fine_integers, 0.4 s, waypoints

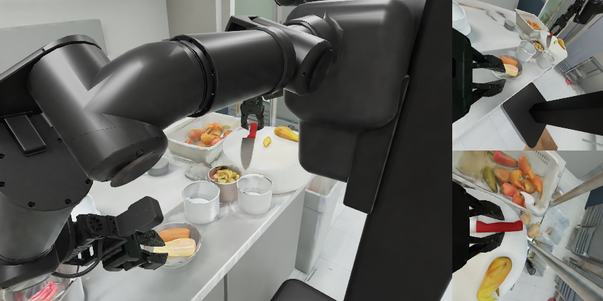R 415 -343 128, 17 -32 -93, -89 -46 0, 35. L 203 360 145, 4 -69 -72, -80 41 -44, 21. Camera -227 663 685, 54 -69 -48, -79 -61 -1
41544,-34290,12806,24881,-15127,4741,3532,20343,36016,14478,12171,-23694,9852,2051

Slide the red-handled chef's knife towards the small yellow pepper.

42302,-35662,12718,24883,-15176,4819,0,20362,36033,14478,12175,-23701,9848,2080
